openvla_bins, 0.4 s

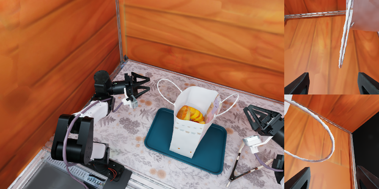R 355 49 602, -67 -67 33, -26 -20 -94, 53. L 21 -42 767, 99 -11 2, 5 61 79, 56. Camera 849, 1 -66 -75

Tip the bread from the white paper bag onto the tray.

109 116 134 138 119 129 112 147 132 129 124 141 124 111
